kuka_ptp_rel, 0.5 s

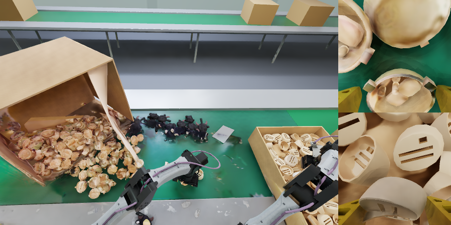R joints -59 131 120 -55 1 -39, 278 -765 143, 21 -36 -91, -38 -89 26, 58. L joints -58 150 131 -70 -2 -42, 272 -121 17, 4 1 -100, -27 -96 -2, 75. Camera -66 2 907, 69 -5 -72, -4 -100 3

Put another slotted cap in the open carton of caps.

R: PTP_REL {A1 0.00, A2 -0.06, A3 0.00, A4 0.00, A5 0.00, A6 0.31}
R: GRIP(74.6)
L: PTP_REL {A1 0.07, A2 0.08, A3 0.02, A4 -0.05, A5 0.06, A6 0.01}
L: GRIP(34.3)
